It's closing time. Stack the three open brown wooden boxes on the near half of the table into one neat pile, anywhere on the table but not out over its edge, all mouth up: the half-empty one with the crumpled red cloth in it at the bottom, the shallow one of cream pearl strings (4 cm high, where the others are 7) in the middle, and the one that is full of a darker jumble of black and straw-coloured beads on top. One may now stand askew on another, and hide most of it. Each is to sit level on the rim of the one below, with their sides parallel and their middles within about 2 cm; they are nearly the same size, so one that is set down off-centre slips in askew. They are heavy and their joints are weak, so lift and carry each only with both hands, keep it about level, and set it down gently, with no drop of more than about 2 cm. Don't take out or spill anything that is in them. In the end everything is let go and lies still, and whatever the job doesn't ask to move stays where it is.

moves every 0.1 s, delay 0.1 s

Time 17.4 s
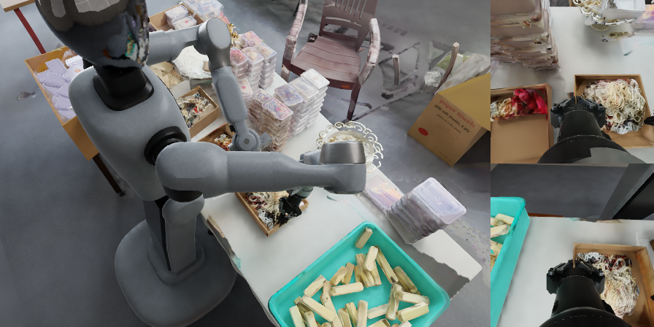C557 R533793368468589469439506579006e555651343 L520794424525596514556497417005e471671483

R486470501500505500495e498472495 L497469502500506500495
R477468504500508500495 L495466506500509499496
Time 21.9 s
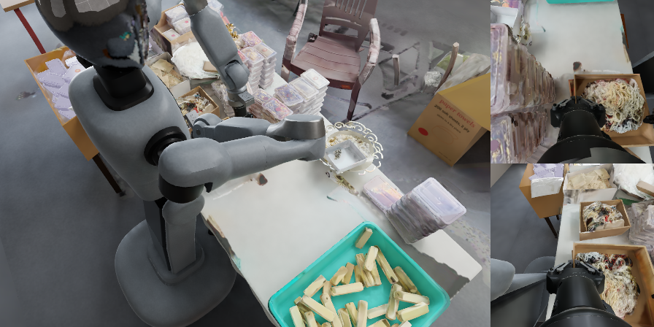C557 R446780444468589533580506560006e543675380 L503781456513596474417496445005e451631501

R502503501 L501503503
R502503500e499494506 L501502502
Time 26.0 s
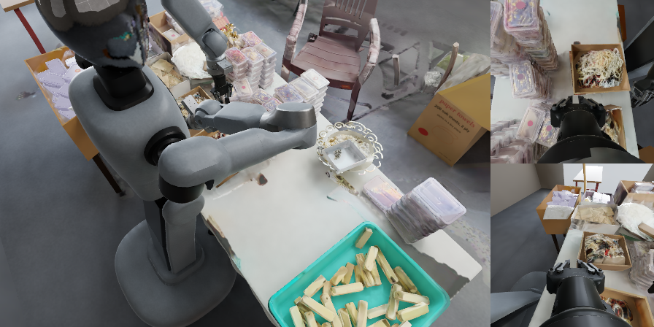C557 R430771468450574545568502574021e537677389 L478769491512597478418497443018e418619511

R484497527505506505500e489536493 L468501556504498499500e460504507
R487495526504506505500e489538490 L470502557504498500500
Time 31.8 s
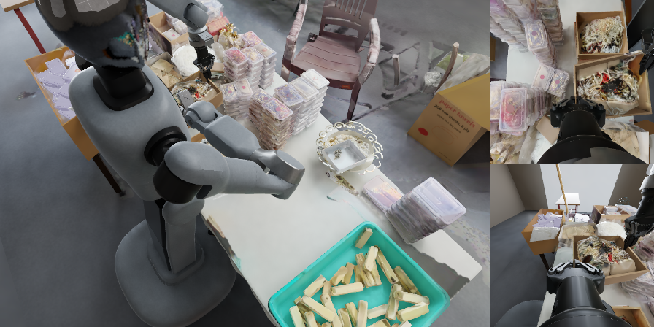C557 R430756476454562564581499559006e532706366 L464760519510598485419499442005e397620512

R527487458 L535486454500503499495e515494499
R527491456500502500495e527475459 L535490452500503499495e518499500
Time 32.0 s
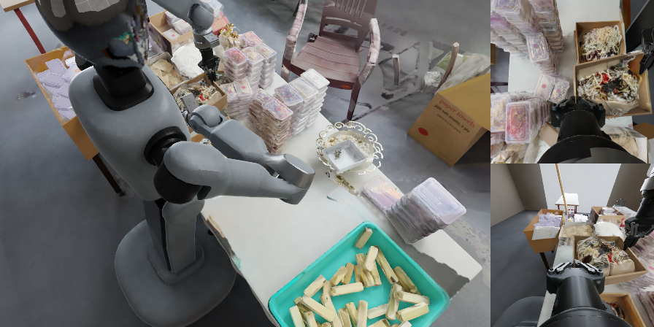C557 R436753468455562564581499558006e537702359 L471757511510598485418499443005e401619512

R528495455e526470458 L536494450499503498495
R528497454500501499495 L534496450499503499495
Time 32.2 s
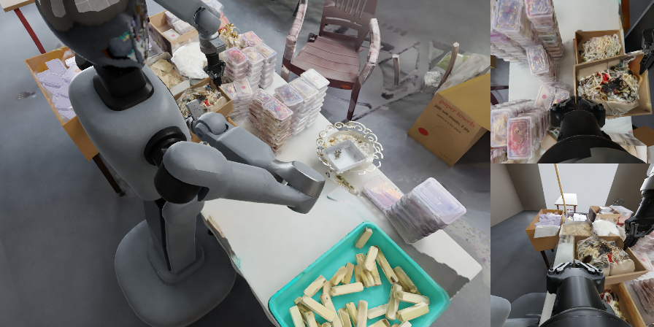C557 R442753459456562565582498557006e542697350 L477757502510598485417500444005e405619512

R524498456500501499495 L531497453499503499495
R521498459500502500495 L528497456500503499495
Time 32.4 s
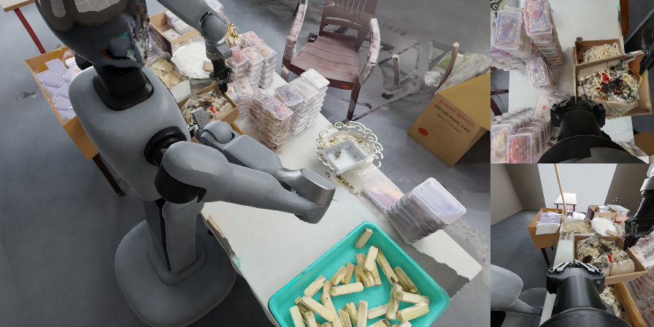C557 R447753451457562566583498556006e545693340 L483756492510598484416500445005e411618511

R516499467e509476465 L522498464
R514499473e507477474 L519498470500503499495
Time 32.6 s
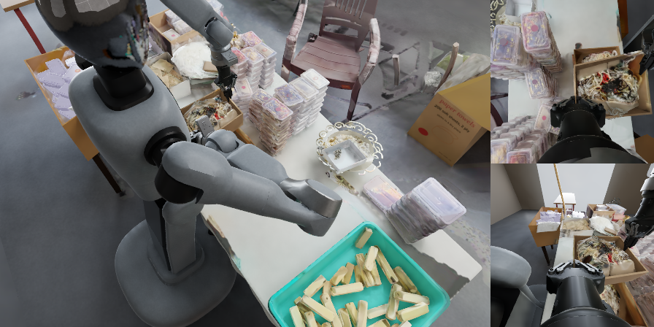C557 R451752444458562566584498555006e547688332 L487756485510598485416500446005e417618511

R510499482 L514498480
R506499488 L510498486
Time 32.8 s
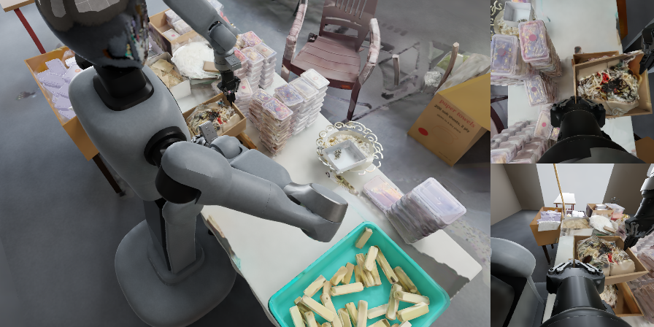C557 R453752440458562566584498555006e548685328 L490756481510598484415500447005e420618510

R502499494 L506498493
R500499498 L504498496
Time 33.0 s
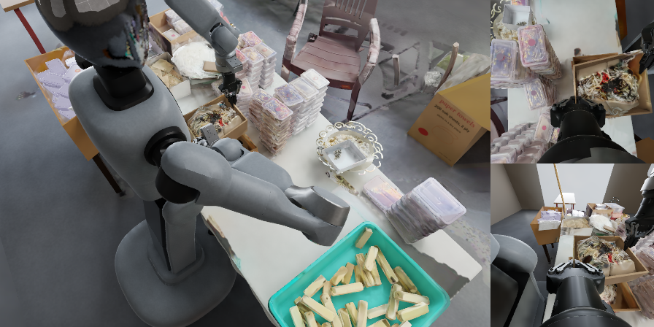C557 R454753438458562566584498555006e548684326 L490756479510598484415500448005e421618510

L503498498
L503498498
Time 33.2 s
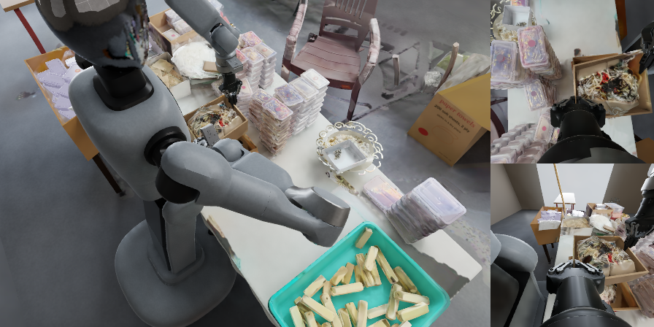C557 R454753438458562566584498555006e548684326 L491756479510598484415500448005e421618510

L503498498
L503498499
L503498499
L503498499
R501499497500501500495 L504498495
R502499493 L506499491
R505500485499501499495 L508500484499501499495
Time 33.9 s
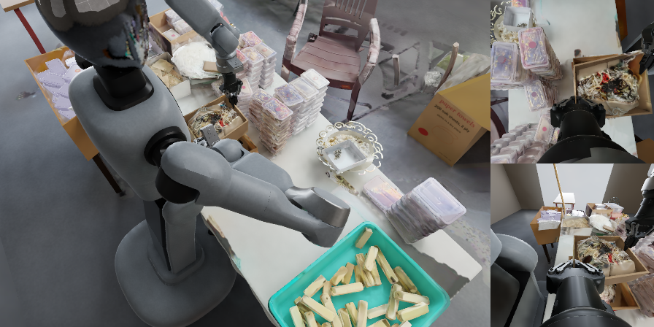C557 R455752437459562567584498554007e547683324 L492756478510598484415501448005e422619510

R506502479e500487482 L509502479
R506506479 L509507478499501499495e521498493
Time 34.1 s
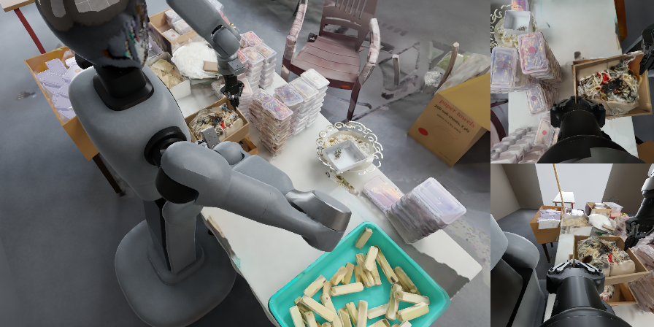C557 R456753433460563567584497554007e547681321 L494756474511598484415501448005e425619509

R506510481499501499495 L508511480e523498492
R503513488 L503514489
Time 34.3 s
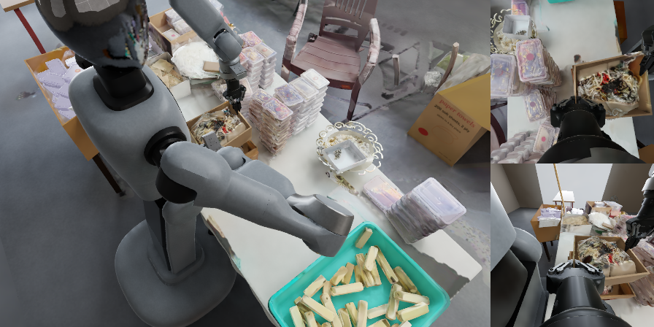C557 R457755430460563566584497554007e547680318 L496758469512598483414501448005e429619508

R500515494 L500516496
R501514499 L500514501
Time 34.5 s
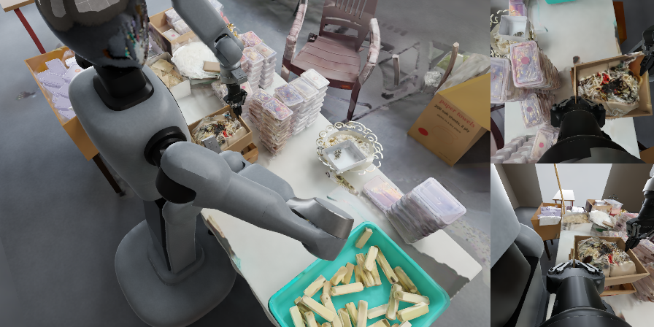C557 R457757428460564566584497553007e547680317 L495761468511598482414501449005e432620507

R502512500 L501511502
R502508501 L501506503e509496495
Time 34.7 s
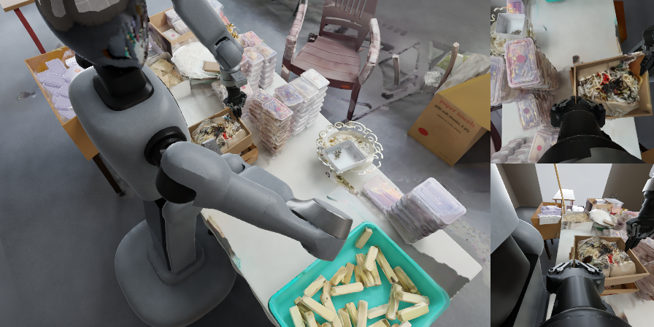C557 R457759428460564566585497553007e546681317 L496763467511598482414501449005e433621507

R502505501 L501504503e508493494
R502503501 L500502503
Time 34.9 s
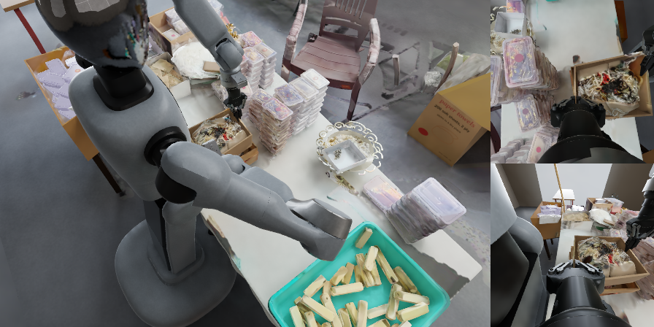C557 R457760428460564566585497553007e546681317 L496764467511598482414501449005e434620506

R502503501 L500501503
R502502501 L500501503
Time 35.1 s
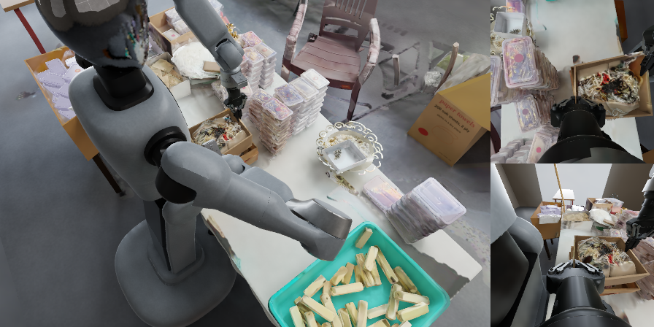C557 R457760428460564566585497553007e546681317 L496764467511598482414501449005e435620506

R501502501 L500501503
R502502501 L500501503
R502502501 L500501503
R502502501 L500500503
R502502501 L500500503
R500501500500500500514 L501501501500500500514
R499500499500501500513 L501501500500501500509
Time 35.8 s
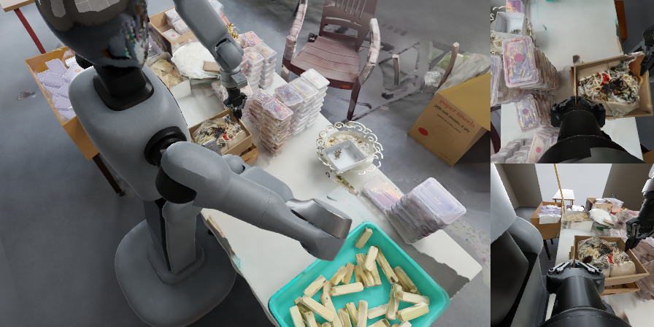C557 R457760428460564566585497553008e546681317 L496764467511598482414501449006e435620506

R499501499500501500511 L501501500500501500506
R502501501 L497502499
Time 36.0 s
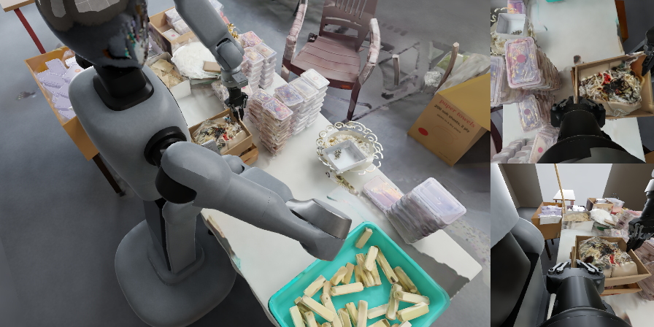C557 R456760427460563566585498553019e546681317 L497764468512598482414501449014e435620506

R503501501 L497502499
R504501502 L497502499
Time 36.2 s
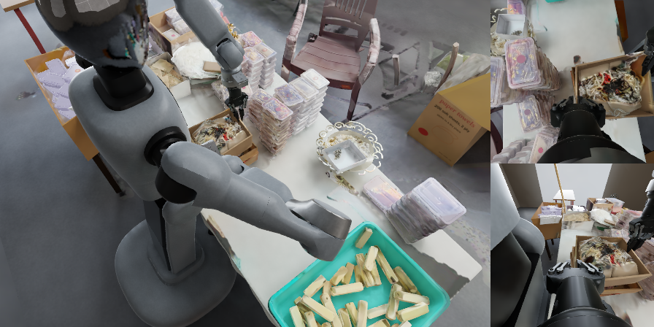C557 R456760427460563566585498553019e546681317 L497764468512598482414501449014e435620506

R504497502 L497498499
R504492502 L497493499
R503481502 L497482499
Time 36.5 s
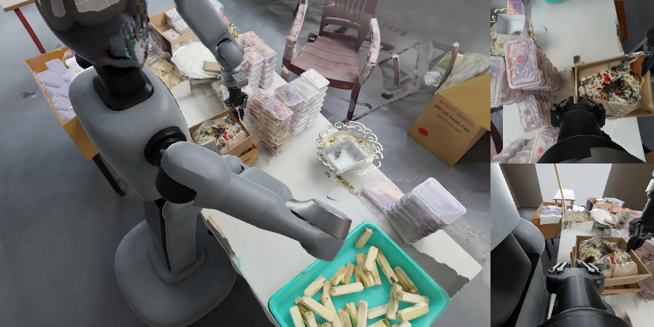C557 R456759427460564566585498553019e546681317 L497762468512598482414501450013e434619506

R503472502502500500500 L497474499e491478493
R504462504508500504540 L497466497500499500540e487472491
